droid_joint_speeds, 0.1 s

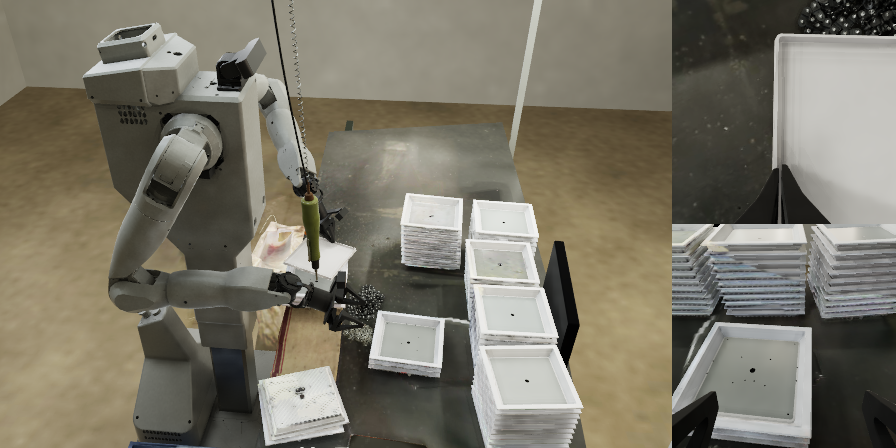R joints 30 -4 -2 125 -5 -25 0, 451 -240 209, 94 1 -34, 1 -100 -1, 89. L joints 15 72 -67 -131 82 27 -44, 328 205 126, 43 -18 -89, -38 -92 0, 2. Camera 506 -1479 1349, -8 82 -56, 100 10 0

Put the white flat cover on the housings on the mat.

[0.00, 0.00, 0.00, 0.00, 0.00, 0.00, 0.00, 0.01, -0.03, -0.13, -0.04, 0.05, -0.06, 0.05, -0.07, 1.00]
